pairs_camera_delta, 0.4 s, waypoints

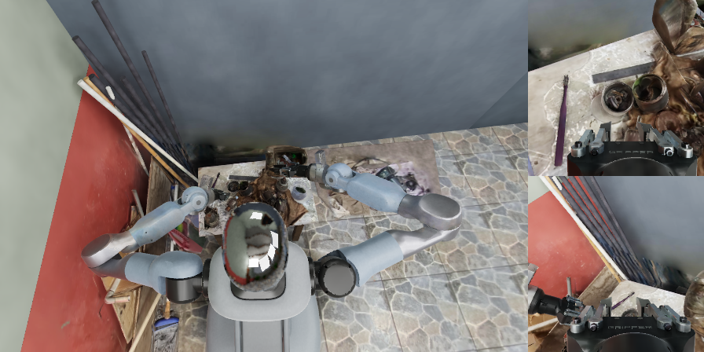R 40 -36 1216, -82 -11 56, 56 -38 73, 34. L -185 83 1360, 28 -1 96, 92 28 -27, 37. Camera 1339, -1 -47 -88

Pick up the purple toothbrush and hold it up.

R: position x=+1 y=+1 z=+0 rotation rx=-0.1 ry=-0.2 rz=+0.1 grip=-1 | L: position x=-48 y=-9 z=+60 rotation rx=-18.5 ry=-7.6 rz=+5.0 grip=-7
